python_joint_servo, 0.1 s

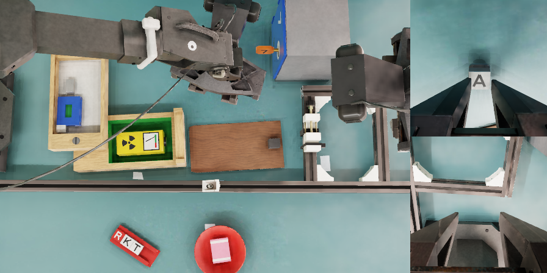R joints 1 -25 35 0 80 1, -4 -243 192, 1 0 -100, 100 0 1, 38. L joints 7 32 0 5 57 -71, 72 3 28, 9 -2 -100, -25 -97 -1, 18. Camera -162 14 804, 18 1 -98, 1 -100 -1
right.servo_j([0.019, -0.443, 0.606, 0.000, 1.396, 0.019])
right.gripper.move(0.038)
left.servo_j([0.118, 0.550, -0.003, 0.085, 0.997, -1.240])
left.gripper.move(0.018)

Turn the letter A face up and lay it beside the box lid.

right.gripper.move(0.039)
left.servo_j([0.118, 0.561, 0.002, 0.086, 0.982, -1.240])
left.gripper.move(0.000)
